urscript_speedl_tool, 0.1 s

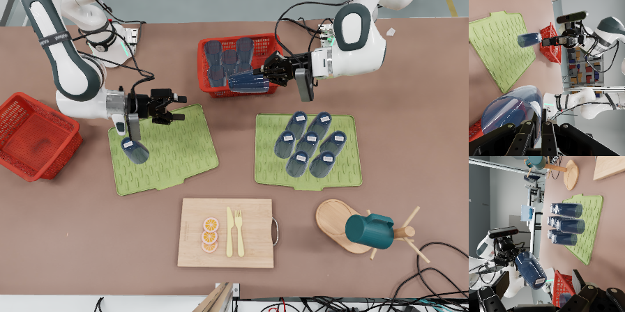R -176 767 452, 96 26 7, -25 96 -11, 89. L 50 735 559, -93 35 13, -33 -93 16, 8. Camera 1040, -3 93 35, 100 3 0

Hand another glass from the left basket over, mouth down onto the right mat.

speedl(in_tool([-0.011, -0.032, 0.075, 0.40, 0.16, 0.19]), a=5) # right
rq_move(1) # right
speedl(in_tool([0.083, 0.006, 0.007, -0.48, 0.34, -0.35]), a=5) # left
rq_move(255) # left
